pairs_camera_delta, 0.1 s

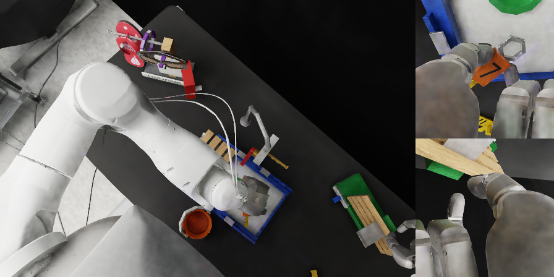R 468 232 771, -12 -4 99, -89 44 -9, 14, tips -39 -87 192, -35 -105 191, -19 -80 96, 0 -82 92, 20 -87 81. L 111 189 886, -5 18 98, 100 4 4, 20, tips -41 86 194, -40 114 195, -17 78 100, 1 80 93, 21 83 84. Camera 998, 0 -21 -98

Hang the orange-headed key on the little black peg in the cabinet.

R: rotation rx=+0.1 ry=-0.1 rz=+0.0 grip=+3 thumb thumb_x=+0 thumb_y=-1 thumb_z=+0 index index_x=+0 index_y=+1 index_z=+0 little little_x=+0 little_y=+0 little_z=+0 | L: position x=-9 y=-3 z=-4 rotation rx=-3.1 ry=-2.0 rz=-2.7 grip=-20 ring ring_x=+0 ring_y=+0 ring_z=+0
